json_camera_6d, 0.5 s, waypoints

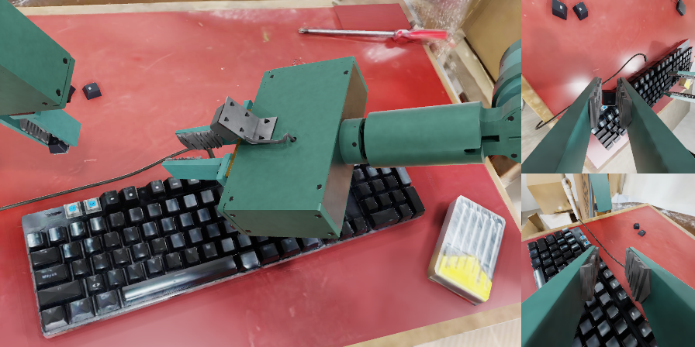R -72 -19 474, -86 4 51, 26 -83 49, 27. L -194 -41 467, 29 33 90, 95 -4 -30, 17. Camera 509, 19 -47 -86
{"right": {"position": [-0.072, -0.019, 0.474], "rotation": [-0.441, -0.553, -0.707, 0.256, -0.832, 0.492], "gripper": 0.027}, "left": {"position": [-0.194, -0.041, 0.467], "rotation": [0.059, -0.944, 0.326, 0.954, -0.043, -0.297], "gripper": 0.017}}

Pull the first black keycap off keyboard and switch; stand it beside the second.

{"right": {"position": [-0.105, -0.032, 0.475], "rotation": [-0.086, -0.570, -0.817, 0.352, -0.784, 0.510], "gripper": 0.027}, "left": {"position": [-0.169, -0.067, 0.477], "rotation": [0.227, -0.915, 0.334, 0.830, 0.003, -0.557], "gripper": 0.004}}
